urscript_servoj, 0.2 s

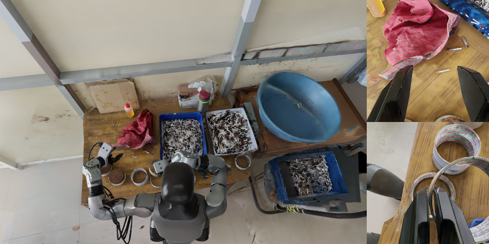R joints -85 -21 48 -23 38 68 51, 156 109 116, -29 61 -74, 91 42 -2, 4. L joints 11 73 50 -1 -39 42 -67, 250 325 143, 68 -45 -57, -54 -84 1, 47. Camera -121 1 1166, 48 1 -88, 5 -100 2
servoj([-1.4856, -0.3588, 0.8373, -0.3936, 0.6700, 1.1867, 0.8878]) # right
rq_move(242) # right
servoj([0.1854, 1.2686, 0.8674, -0.0256, -0.6790, 0.7403, -1.1765]) # left
rq_move(109) # left

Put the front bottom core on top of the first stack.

servoj([-1.6543, -0.1467, 0.9305, -0.1886, 0.6240, 1.2077, 0.8899]) # right
rq_move(255) # right
rq_move(108) # left
